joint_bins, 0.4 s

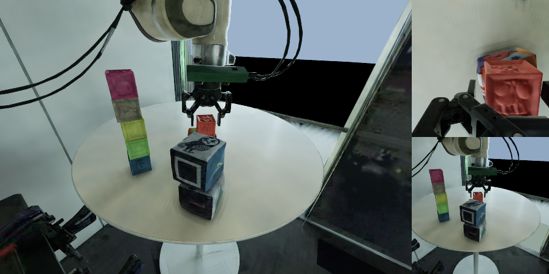R joints 1 22 -12 -109 6 129 -53, 611 -108 112, -2 0 -100, -66 75 2, 78. Camera 237 -361 324, 72 48 -49, 57 -82 3

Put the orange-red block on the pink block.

128 128 128 128 128 128 128 215
